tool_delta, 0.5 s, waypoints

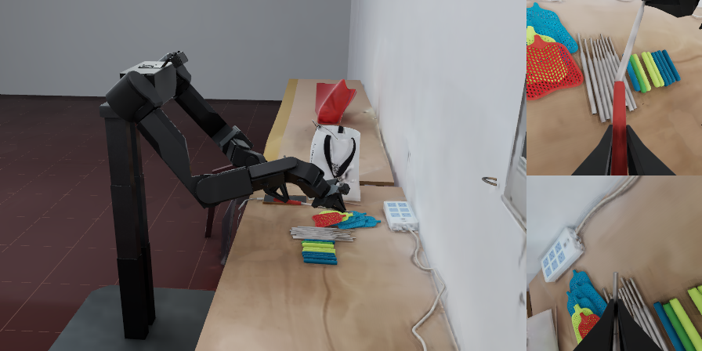R 251 693 1585, 68 72 13, -46 57 -68, 4. L 76 711 1715, 61 63 -47, -39 -27 -88, 13. Camera 821, 0 34 94, 100 0 0

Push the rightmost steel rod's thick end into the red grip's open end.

R500500500500500500496 L503496500500501500496
